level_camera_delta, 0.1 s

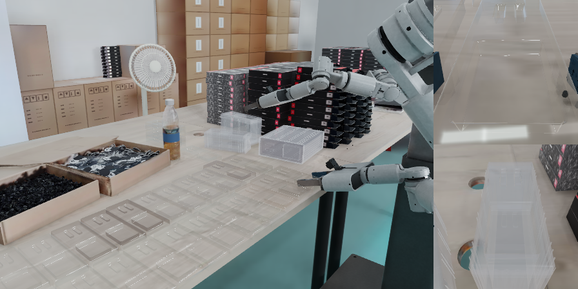R 160 312 1480, -64 39 66, 72 0 69, 94. L 291 457 1059, -68 34 65, 70 0 72, 78. Camera 478, 0 31 95, 100 0 0

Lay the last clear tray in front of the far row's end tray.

R499498501500500500499 L502499501500500499508
